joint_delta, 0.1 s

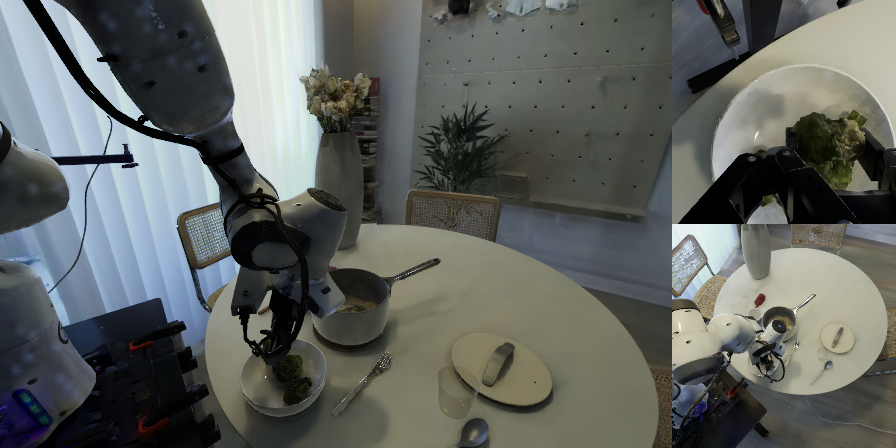R joints -61 25 37 -144 -14 145 15, 355 -92 110, -26 24 -94, 47 88 10, 44. Camera 181 -579 590, 52 76 -39, 82 -57 -2

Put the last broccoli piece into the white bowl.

R549572420502406558463460
